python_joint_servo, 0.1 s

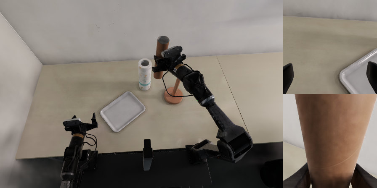R joints 27 74 -76 1 23 1, 379 -115 428, 86 41 -30, 43 -90 -1, 50. L joints -3 19 -3 8 12 -13, 200 299 179, 92 2 -39, 4 -100 6, 100. Camera -148 -4 1003, 50 -1 -87, -6 -100 -2
right.servo_j([0.472, 1.295, -1.322, 0.013, 0.397, 0.018])
right.gripper.move(0.050)
left.servo_j([-0.044, 0.333, -0.048, 0.138, 0.207, -0.223])
left.gripper.move(0.100)

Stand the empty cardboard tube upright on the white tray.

right.servo_j([0.582, 1.368, -1.124, -0.017, 0.104, 0.045])
right.gripper.move(0.046)
